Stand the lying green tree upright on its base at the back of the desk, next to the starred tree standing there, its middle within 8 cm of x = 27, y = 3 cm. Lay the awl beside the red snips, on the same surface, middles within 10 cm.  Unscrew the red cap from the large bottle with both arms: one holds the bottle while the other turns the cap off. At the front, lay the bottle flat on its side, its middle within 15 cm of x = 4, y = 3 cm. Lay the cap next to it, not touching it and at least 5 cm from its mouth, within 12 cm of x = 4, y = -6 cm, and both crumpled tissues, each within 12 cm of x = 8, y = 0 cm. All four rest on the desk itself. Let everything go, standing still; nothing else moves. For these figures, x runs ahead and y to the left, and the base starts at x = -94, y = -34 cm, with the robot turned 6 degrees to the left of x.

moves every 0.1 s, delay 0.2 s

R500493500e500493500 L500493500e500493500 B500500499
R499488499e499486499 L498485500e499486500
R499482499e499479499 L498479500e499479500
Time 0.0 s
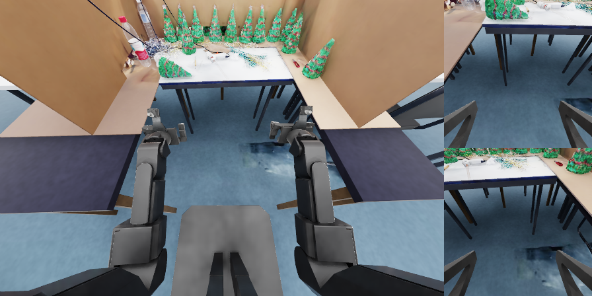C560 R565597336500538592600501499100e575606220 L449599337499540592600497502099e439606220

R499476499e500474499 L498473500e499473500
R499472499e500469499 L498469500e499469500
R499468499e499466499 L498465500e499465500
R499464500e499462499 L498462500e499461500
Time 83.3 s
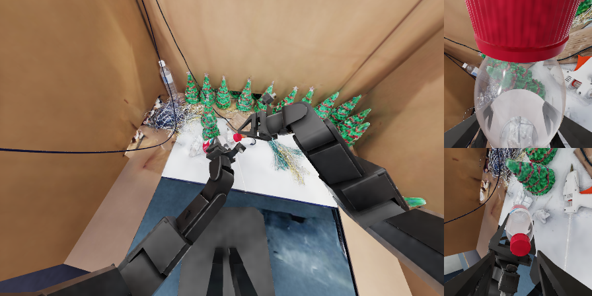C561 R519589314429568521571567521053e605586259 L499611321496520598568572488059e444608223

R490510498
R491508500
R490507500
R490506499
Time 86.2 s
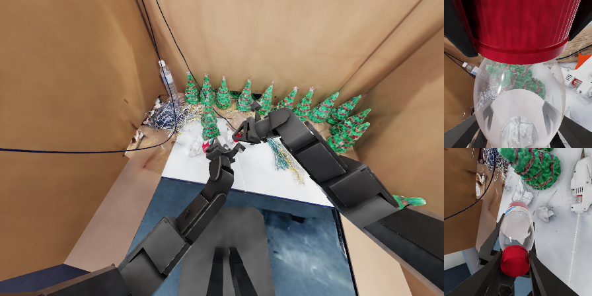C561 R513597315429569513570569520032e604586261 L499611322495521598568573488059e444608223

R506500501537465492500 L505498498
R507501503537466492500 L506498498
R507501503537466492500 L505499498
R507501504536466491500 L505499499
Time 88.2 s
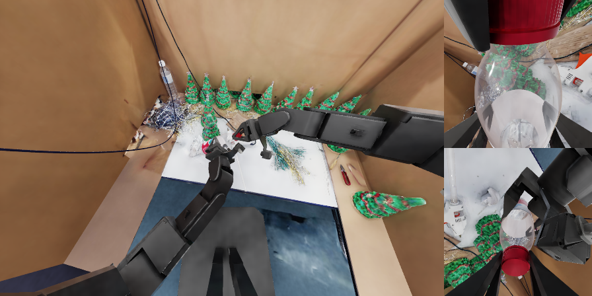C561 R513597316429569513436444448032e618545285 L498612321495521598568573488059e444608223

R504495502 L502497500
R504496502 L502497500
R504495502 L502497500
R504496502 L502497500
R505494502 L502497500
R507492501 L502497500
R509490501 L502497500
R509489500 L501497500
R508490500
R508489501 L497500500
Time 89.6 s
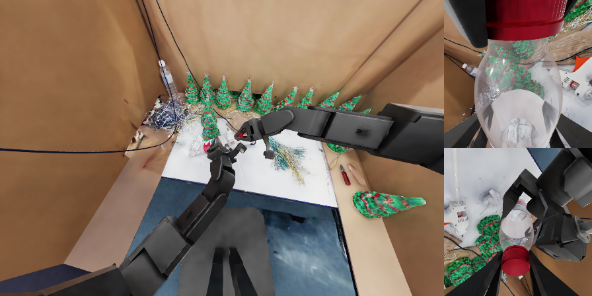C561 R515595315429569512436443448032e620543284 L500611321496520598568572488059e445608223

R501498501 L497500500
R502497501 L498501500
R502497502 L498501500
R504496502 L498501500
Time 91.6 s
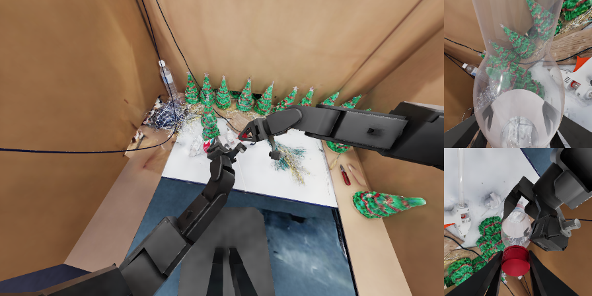C561 R519593313429570511436443448032e623541282 L500611321496520598568572488059e445608223

R501497501
R501498501
R501498501
hold
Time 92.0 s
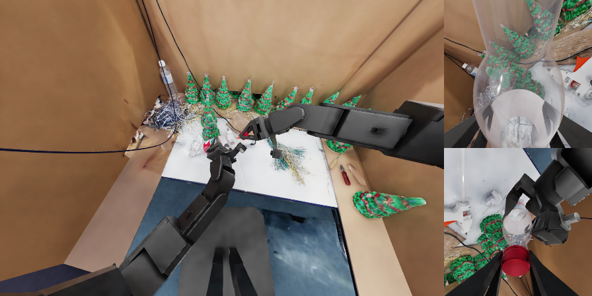C561 R519592314429570512436443448032e623540281 L500611321496520598568572488059e443608222

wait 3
L495497496498502502500
L490495492496502504500
L480490487493504508500
L478490481490506510500
L475490483490507511500
L477494486489507510500
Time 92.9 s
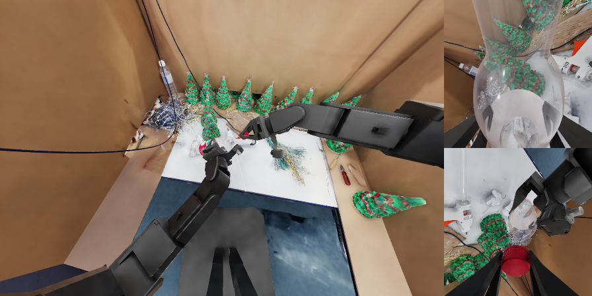C561 R519592314429570512436443448032e623540281 L493611317497532595557578475059e435606222

L480499490490507511500
L481501493490507511500
L481505497489507511500
L481505499490507512500
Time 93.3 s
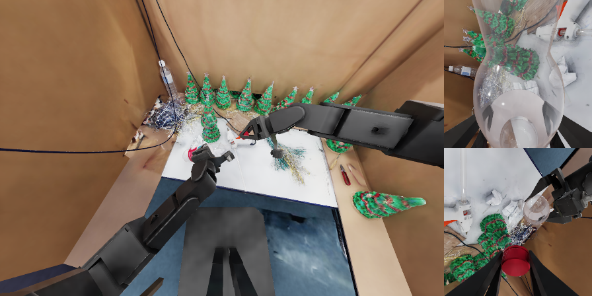C561 R519592314429570512436443448032e623540281 L485615311500550587540579454059e422601223

L481507499490507512500
L482509498489507512500
R500501500 L482510499489507512500
R501503499500501499500 L483510500489506512500
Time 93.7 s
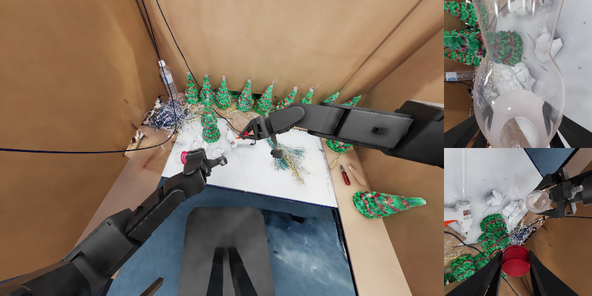C561 R519592314429570512436443448032e623540281 L478621308499565576520575436059e414597228

R504513497497503495500 L483511499488506512500
R506522494495505492500 L483513499487506512500
R506532490494507489500 L483512499488504513500
R505537486493507488500 L485511500488503513500
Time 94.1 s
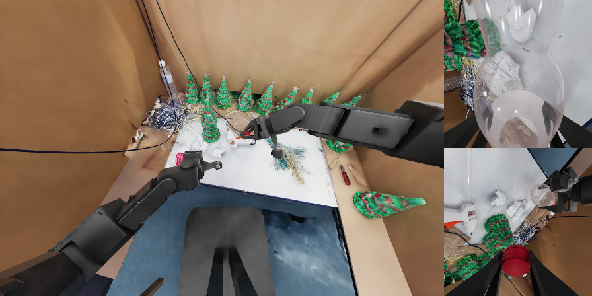C561 R522595315434574514430446454032e623541281 L472626305494578563500563422059e409594234

R496526484494502493500 L494507500492503508500
R497526485494502493500 L498506501492501508500e515507506
R502531488493505489500 L501508495488501510500e522512506
R498527487494503492500 L510505499492499503500
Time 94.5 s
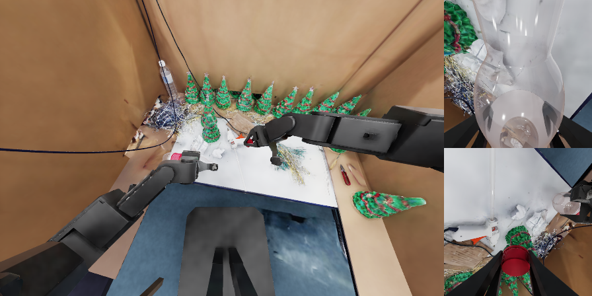C561 R527605313447584515418455465032e620543283 L465630304481584552486550414059e409593239

R497528487494503493500 L513507501494500502500
R503530490494506491500 L507510498492500505500
R501530489494505492500 L511511499493499503500
R500524489494503493500 L513509498495500500500e563534467
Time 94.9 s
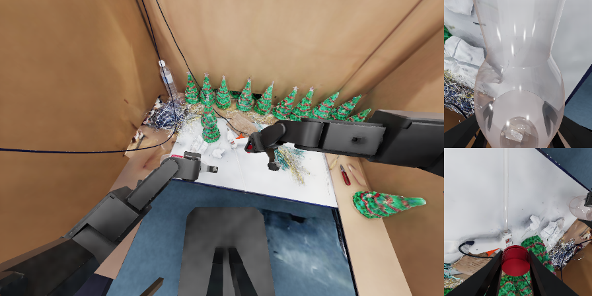C561 R529615310459590514410463475032e616546286 L464634303473587542484539409059e417597238

R500517494496503494500 L520511494497495493500e545524475
R499518494496503494500 L511511496498499498500
R498517493496502496500 L499508500
R497516492496501497500 L500507500
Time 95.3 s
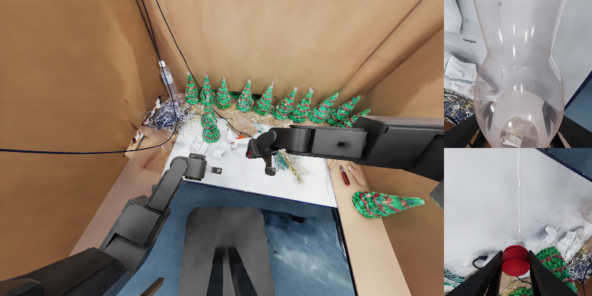C561 R531622308468594511406471483032e613550287 L468638302473588539483535408059e430604232

R499514494497501497500 L500505499e505504498
R497512495498501497500 L500505499e506504497
R497512494498501497500 L505506498
R496513492497501497500 L506506497
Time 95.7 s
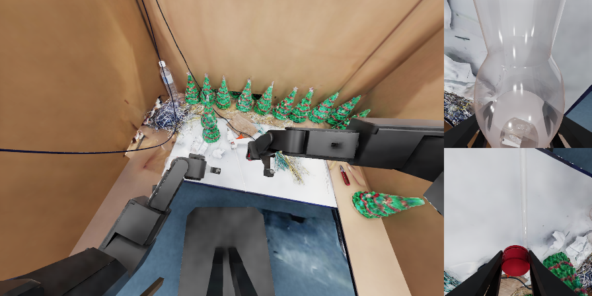C561 R532625308472596509404474486032e611551288 L466640303472588539483535408059e429604232

R497512493497501497500 L507506497
R496509494 L506504497
R495507495 L506503497e508505498
R495506495 L506502497e508505498
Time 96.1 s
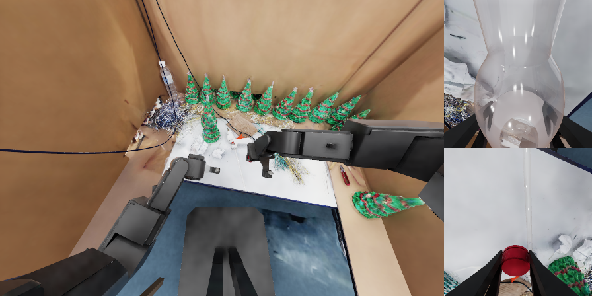C561 R532628307475597508404476489032e610553288 L466641303472588539484535408059e429604232

R495506495 L509502496
R495506495 L510501497
R495506495 L510500497
R497504496 L508500498
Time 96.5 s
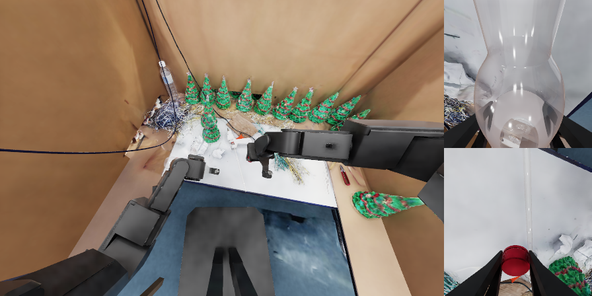C561 R532628307476597508403476489032e609553288 L466641303471588539483535408059e430604231

R499501499 L503500499
hold
hold
L500499500499500500521
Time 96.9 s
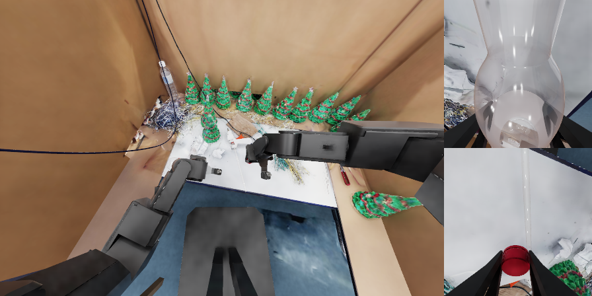C561 R531629306476597507403477488032e608554289 L468642302473588538483535408059e431605231

L500499500499500500521
L502499500500500499514
hold
hold
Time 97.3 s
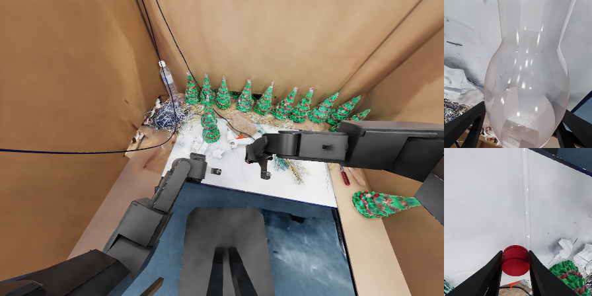C561 R531629306476597507403477488032e608554289 L468642302472588538483534408079e432605231

hold
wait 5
R493501501 L500496500500501498500
R487503502 L500493499499502496500
R474506503 L502485497499503492500
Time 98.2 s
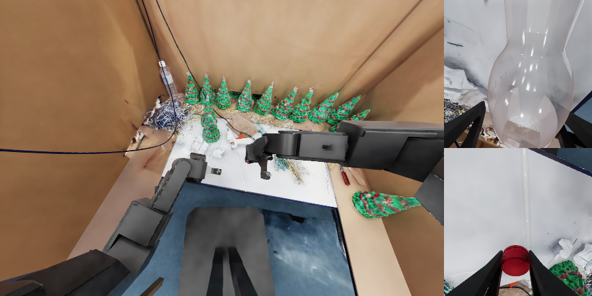C561 R531630306476597507403477489032e606555289 L468642302473589538483534407079e432605231

R468509504 L499479498499502490500
R470508504 L497480499500502491500
R473513505 L493477495502502490500
R475518507 L492472487502503487500
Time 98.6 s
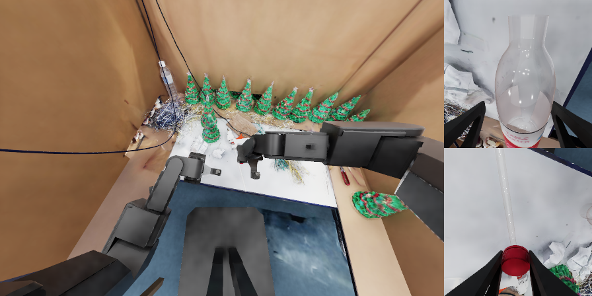C561 R519633307475597506404476487032e598559293 L469637301486592536483533407079e430604228

R480516505 L486476489503501492500e461485492
R489513503 L477478489505499497500e448478492
R498513504 L471479481506503500500
R499514503 L478476479506502497500
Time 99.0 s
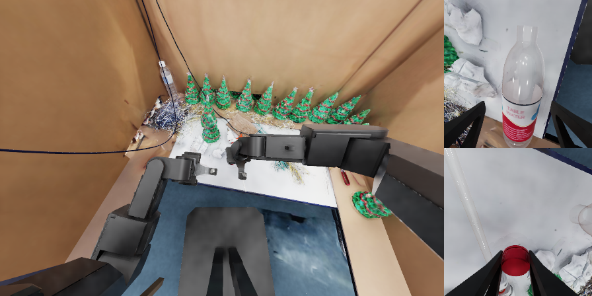C561 R511639308475597506404476488032e589564294 L468629296501593538486537408079e423602223

R498509501 L486483485504501499500e468480488
R499504502 L485485492504500500500e466478496
R501502503 L484487490504502502500
R501502502 L487487488503500502500
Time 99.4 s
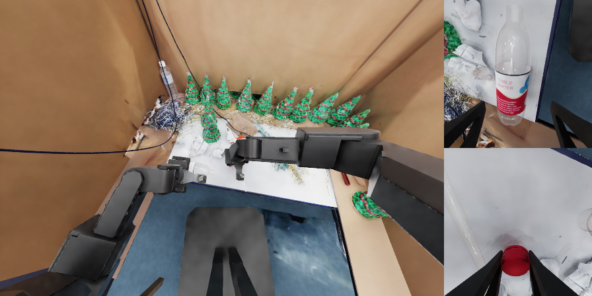C561 R510643308476597505403477489032e587565294 L461623290505590543487543411079e410595218

R501502501 L489490489502500501500
L488489495503500501500e482485494
R500500502 L486491496503499502500e482485495
R500500502 L489492494502500502500
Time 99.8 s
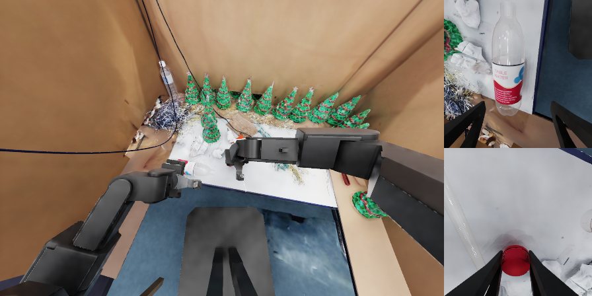C561 R511644308476597505403477490032e587566294 L459620286506589545488545412079e404591214

R500499502 L492494494
L492493495502501502500
L489492497502500502500
L490493498502499502500
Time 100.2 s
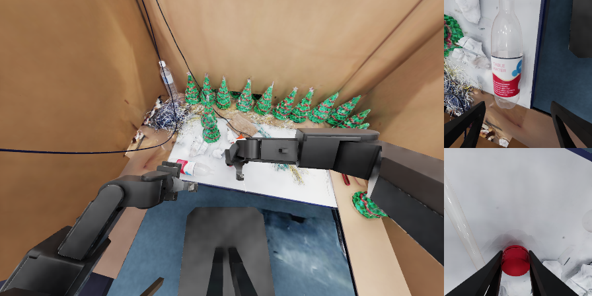C561 R511644309476597506403477489032e587566294 L458619283506589546487546412079e401589213

L493495500
L495496501
L495496502
L495496501
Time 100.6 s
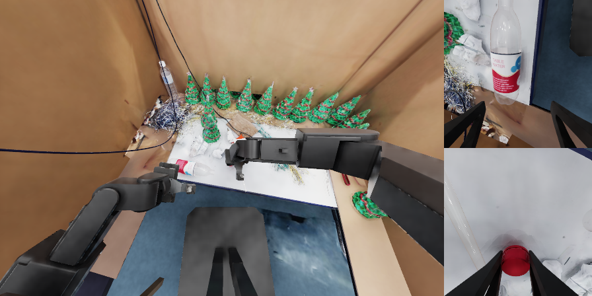C561 R511644309476597506403477489032e587566294 L456618282505588547487547413079e400587211

L495496502
L496497501
L497498501
L499498500
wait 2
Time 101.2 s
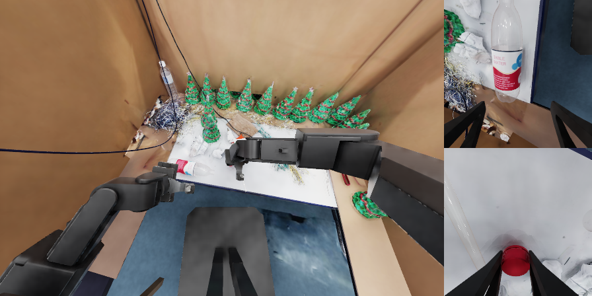C561 R511644309476597506403477489032e587566294 L455617283504588547487548413079e399587211

hold
R500500501499499500516
R500500501499499500516
R502496503500500500512
R502491503
R504479501
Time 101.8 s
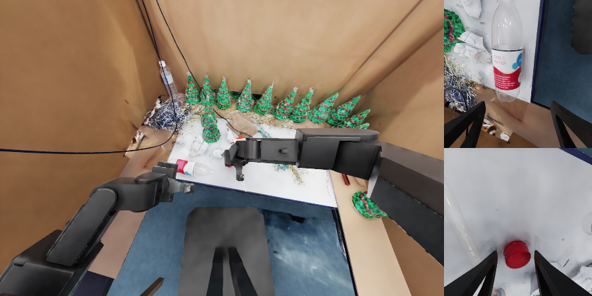C561 R510644308476597505404476488047e587565294 L455617283504588547487547413079e399587211

R506469500
R513460497
R521458493
R527456486
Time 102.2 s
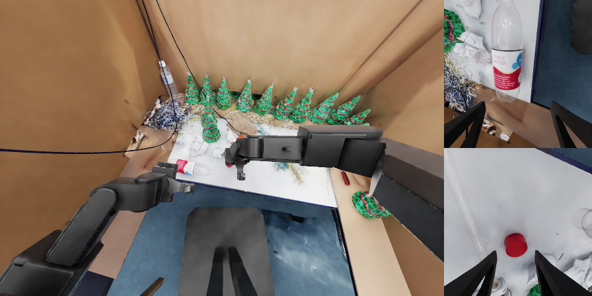C561 R512636308477597506403478488047e591562294 L455617283504588547487547413079e399587211

R528453484
R527454484
R526456485
R519467488
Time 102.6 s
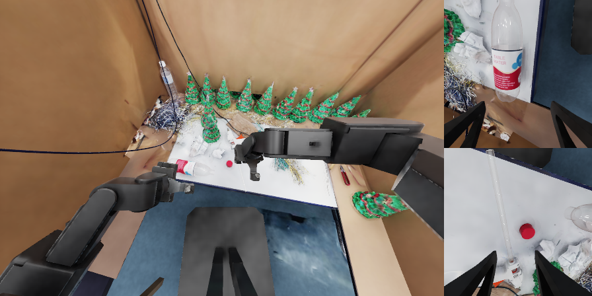C561 R522623303477597506403478489047e600555293 L455617283504588547487547413079e399587211

R513476492
R506487495
R504492499
R503495501
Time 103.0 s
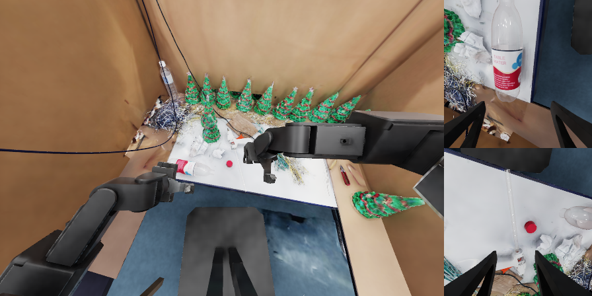C561 R528613298476597506404477488047e608550291 L455617283504588547487547413079e399587211

R503495501
R503495501
R503495501
R503496501
R502497500
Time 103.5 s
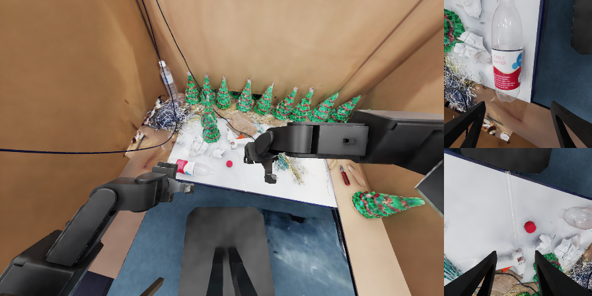C561 R529613298476597506404477488047e609549291 L455617283504588547487547413079e399587211

R500498499
hold
hold
hold
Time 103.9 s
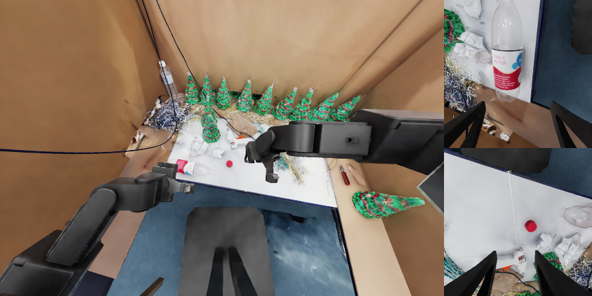C561 R529612298476597506404476488047e609549291 L455617283504588547487547413079e399587211

hold
hold
hold
hold
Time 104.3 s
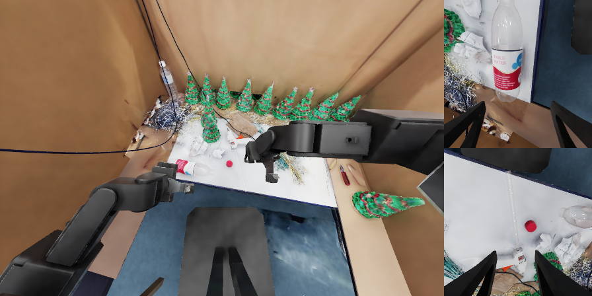C561 R529612298476597506404476488047e609549291 L455617283504588547487547413079e399587211

hold
hold
hold
hold
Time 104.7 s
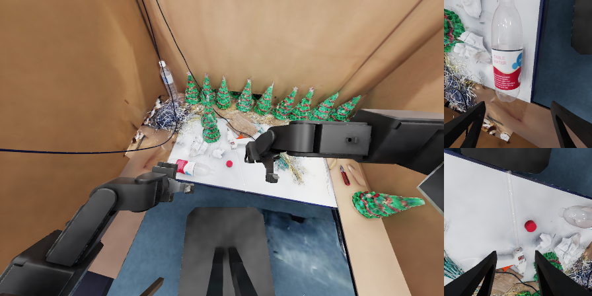C561 R529612298476597506404476488047e609549291 L455617283504588547487547413079e399587211

hold
hold
hold
hold
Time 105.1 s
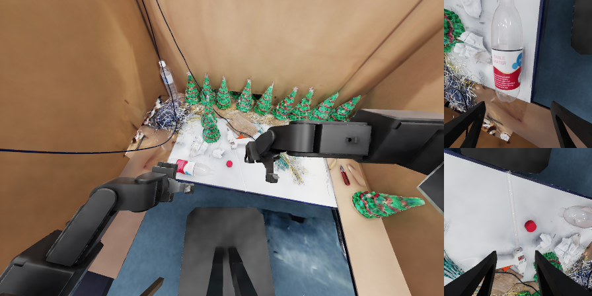C561 R529612298476597506404476488047e609549291 L455617283504588547487547413079e399587211

done
